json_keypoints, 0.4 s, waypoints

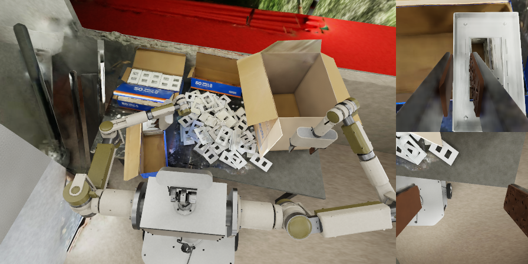R 310 -475 395, 1 -1 -100, -1 -100 1, 84. L 520 242 131, -8 50 -86, 99 14 -1, 15. Camera -148 -43 1386, 45 3 -89, 8 -100 1
{"right": {"points": [308.5, -473.7, 514.8, 310.0, -422.9, 394.2, 309.3, -526.9, 395.3]}, "left": {"points": [528.9, 181.5, 234.1, 537.2, 244.4, 130.7, 502.2, 239.6, 131.0]}}

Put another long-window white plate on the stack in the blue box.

{"left": {"points": [536.9, 215.0, 216.5, 534.1, 276.8, 113.2, 514.4, 273.0, 113.4]}}
